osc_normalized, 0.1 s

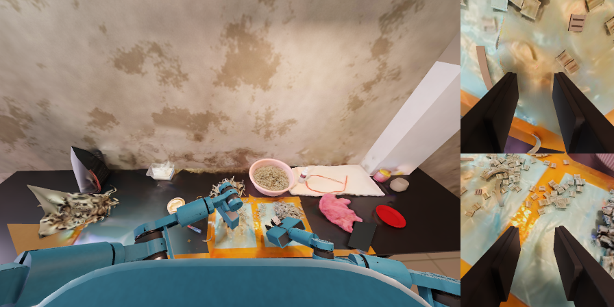R 408 -196 83, 55 33 -76, 52 -85 1, 29. L 446 18 38, 1 -1 -100, -80 -60 0, 28. Base. Camera 58 2 857, 76 0 -65, 0 -100 0

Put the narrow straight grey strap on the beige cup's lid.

[0.000, 0.000, 0.000, 0.000, 0.000, 0.000, 0.20, 0.005, 0.013, -0.006, 0.001, 0.008, -0.025, 0.19, 0.000, 0.000, 0.000]
